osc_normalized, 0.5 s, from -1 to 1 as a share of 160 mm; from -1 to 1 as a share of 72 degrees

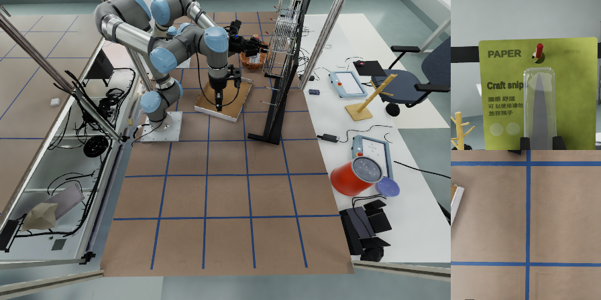R 402 -504 357, 0 0 -100, 1 -100 0, 88. L 624 -278 480, 96 -29 -1, -29 -96 0, 17. Camera 433 -1113 997, -1 48 -87, 100 -1 -1

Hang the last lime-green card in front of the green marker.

[0.000, 0.000, 0.000, 0.000, 0.000, 0.000, -1.00, 0.030, -0.008, 0.000, 0.000, 0.000, 0.000, 1.00]
